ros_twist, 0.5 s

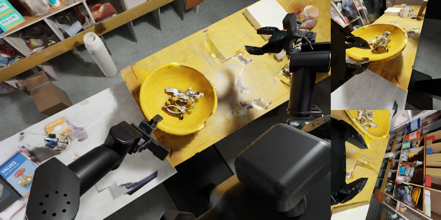R 481 -452 363, 76 30 -58, 37 -93 2, 103. L 367 120 287, 20 -49 -85, -32 78 -53, 47. Camera 199 179 1153, 22 -14 -97, -51 -86 0

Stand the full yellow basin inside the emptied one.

right_twist: {linear: {x: 0.000, y: 0.000, z: 0.000}, angular: {x: 0.00, y: 0.00, z: 0.00}}
right_gripper: {position: 0.103}
left_twist: {linear: {x: -0.032, y: 0.079, z: 0.079}, angular: {x: -0.01, y: -0.01, z: -0.01}}
left_gripper: {position: 0.055}
